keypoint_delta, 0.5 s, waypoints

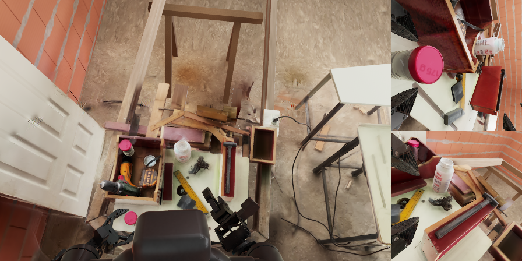R 85 1171 224, -25 63 74, 64 68 -36, 75. L -236 1305 142, 66 44 60, 67 1 -74, 82. Camera 1348, 2 92 39, 100 -2 0

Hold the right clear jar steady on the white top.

R494500487502495502487496503 L499517499509484501503486508
